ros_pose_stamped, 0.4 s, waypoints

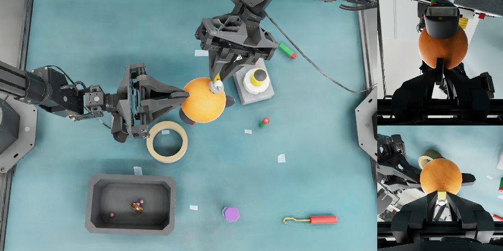R 82 -35 170, -47 38 -79, 6 -88 -47, 13. L 40 46 144, 8 -100 -1, 97 8 -22, 10. Camera -151 35 781, 20 -2 -98, 0 -100 2
right_pose: {position: {x: 0.0824, y: -0.0353, z: 0.1699}, orientation: {x: -0.943, y: -0.088, z: 0.229, w: 0.225}}
right_gripper: {position: 0.0130}
left_pose: {position: {x: 0.0396, y: 0.0461, z: 0.1444}, orientation: {x: 0.423, y: 0.573, z: -0.529, w: 0.462}}
left_gripper: {position: 0.0098}

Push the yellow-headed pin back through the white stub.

right_pose: {position: {x: 0.0724, y: -0.0353, z: 0.1699}, orientation: {x: -0.941, y: -0.091, z: 0.238, w: 0.224}}
right_gripper: {position: 0.0000}
left_pose: {position: {x: 0.0394, y: 0.0464, z: 0.1451}, orientation: {x: 0.422, y: 0.572, z: -0.529, w: 0.463}}
left_gripper: {position: 0.0000}
